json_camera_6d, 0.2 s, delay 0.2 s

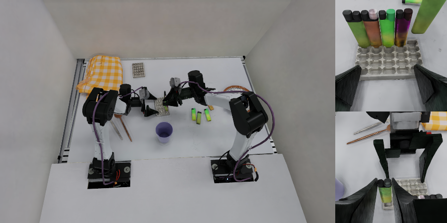R -15 -51 914, -97 20 11, -12 -87 49, 22. L -69 -40 1026, 97 -4 23, 14 88 -46, 90. Camera 917, 2 -47 -88
{"right": {"position": [-0.015, -0.051, 0.914], "rotation": [-0.196, -0.459, -0.867, -0.121, -0.866, 0.485], "gripper": 0.022}, "left": {"position": [-0.069, -0.040, 1.026], "rotation": [0.181, -0.477, -0.860, 0.140, 0.878, -0.457], "gripper": 0.090}}

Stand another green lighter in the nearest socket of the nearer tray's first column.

{"right": {"position": [-0.010, -0.041, 0.923], "rotation": [-0.153, -0.415, -0.897, -0.166, -0.884, 0.438], "gripper": 0.009}, "left": {"position": [-0.070, -0.034, 1.033], "rotation": [0.204, -0.498, -0.843, 0.150, 0.867, -0.476], "gripper": 0.090}}
